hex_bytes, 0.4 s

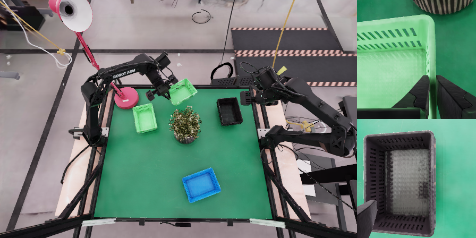R 338 732 406, -23 92 31, 97 21 9, 78. L -65 791 470, 44 84 -31, -82 24 -52, 5. Camera 922, -1 92 40, 100 1 0

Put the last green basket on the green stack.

8008008008008008000018DA9D976B9B67104CEFFF
